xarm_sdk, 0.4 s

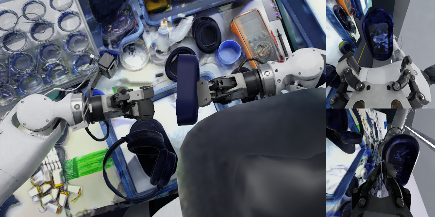R 330 -57 214, 4 99 -16, 15 15 98, 3. L 340 37 254, -10 -100 -2, 1 -2 100, 118. Camera 146 72 1029, 21 -6 -98, -26 -97 0
right.set_servo_cartesian([329.9, -56.5, 213.6, 99.0, -8.1, 176.4])
right.set_gripper_position(24)
left.set_servo_cartesian([339.6, 37.3, 253.8, 91.3, 0.7, -5.5])
left.set_gripper_position(831)

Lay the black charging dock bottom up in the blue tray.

right.set_servo_cartesian([337.3, -53.7, 238.2, 90.2, 0.6, 183.5])
right.set_gripper_position(0)
left.set_servo_cartesian([365.4, 11.2, 278.1, 90.1, 0.4, -12.1])
left.set_gripper_position(844)
